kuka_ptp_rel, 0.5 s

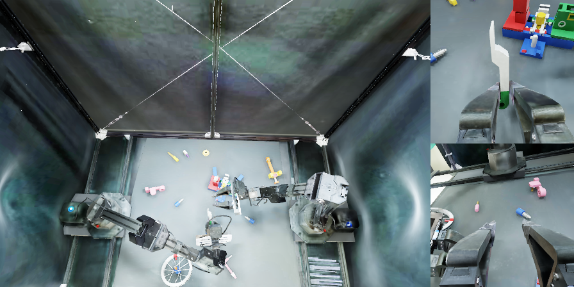R joints -20 10 51 -33 -55 25, 55 -16 144, -12 98 -18, 98 9 -17, 30. L joints -22 53 -28 51 103 -125, -16 -1 54, 88 15 -45, 14 -99 -6, 9. Camera -202 5 1269, 43 -2 -90, 2 -100 3

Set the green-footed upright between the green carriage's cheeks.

R: PTP_REL {A1 0.22, A2 6.27, A3 1.95, A4 -1.42, A5 -7.67, A6 6.53}
R: GRIP(29.3)
L: PTP_REL {A1 0.12, A2 0.06, A3 -0.21, A4 -0.03, A5 0.14, A6 0.09}
L: GRIP(0.0)
